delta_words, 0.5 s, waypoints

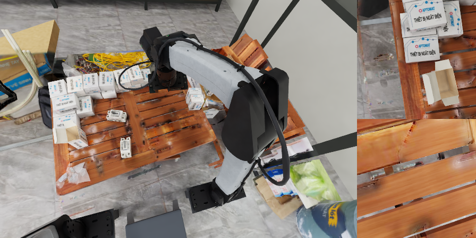R 32 470 371, 12 94 31, 98 -16 12, 87. L -328 278 154, -11 88 47, 97 -1 24, 98. Camera 583, 13 88 45, 99 -15 0

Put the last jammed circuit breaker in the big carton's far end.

R left 154 down 3 near 86 tipaway 3 cw 7 tipright 2 open 1 L right 0 tipaway 0 open 1
